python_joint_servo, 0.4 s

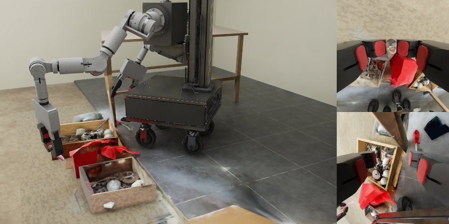R joints 96 -109 38 95 -18 -86 -92, 466 -53 259, 42 26 -87, -54 -70 -47, 106. L joints -112 -51 65 -51 -31 93 -22, 401 777 212, 9 -15 -99, 86 -49 15, 3. Torso joints 132. Base. Camera -616 1912 949, 31 -89 -34, -94 -33 0
right.servo_j([1.667, -1.910, 0.665, 1.666, -0.308, -1.496, -1.598])
right.gripper.move(0.106)
left.servo_j([-1.961, -0.885, 1.134, -0.893, -0.543, 1.616, -0.390])
left.gripper.move(0.003)
torso.move(0.132)
base.move(0.000, 0.000, 0.000)

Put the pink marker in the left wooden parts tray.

right.servo_j([1.667, -1.911, 0.665, 1.668, -0.308, -1.496, -1.599])
left.servo_j([-1.596, -0.873, 1.141, -1.078, -0.820, 1.678, -0.279])
left.gripper.move(0.000)
